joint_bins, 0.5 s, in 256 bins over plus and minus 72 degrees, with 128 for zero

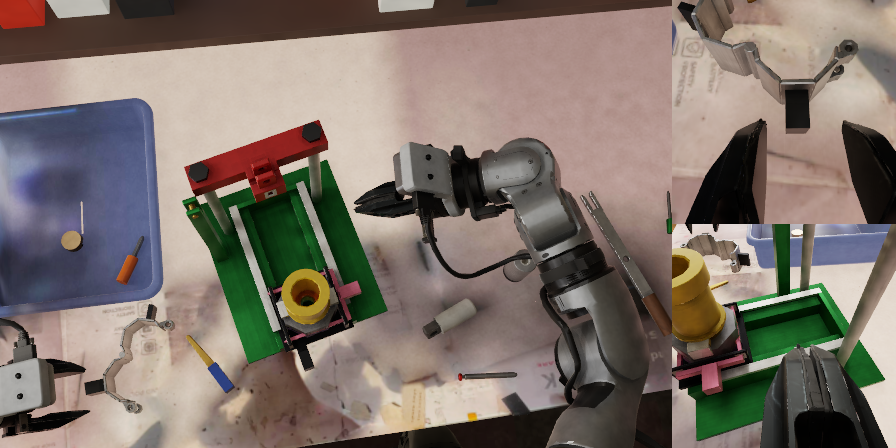R joints -67 -42 35 30 38 15 73, 346 -32 120, 2 91 -42, 100 -2 -1, 2. L joints -37 96 -73 41 -71 -49 -88, 183 304 41, 7 -70 -71, -99 -12 1, 41. Camera 107 22 899, 27 -3 -96, -9 -100 0

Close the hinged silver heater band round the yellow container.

128 128 128 128 128 128 128 4 128 128 128 128 128 128 128 127
